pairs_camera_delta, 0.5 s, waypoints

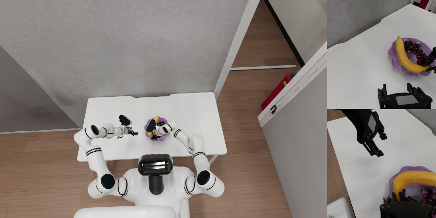R -84 207 1452, -37 29 88, 43 -79 44, 13. L -231 168 1431, 31 8 95, 79 52 -31, 58. Camera 1468, -1 -50 -87

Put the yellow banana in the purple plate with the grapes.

R: position x=+1 y=+6 z=+10 rotation rx=-0.2 ry=+0.1 rz=+0.2 grip=-13 | L: position x=+0 y=+0 z=+0 rotation rx=+0.0 ry=-0.1 rz=+0.0 grip=+1
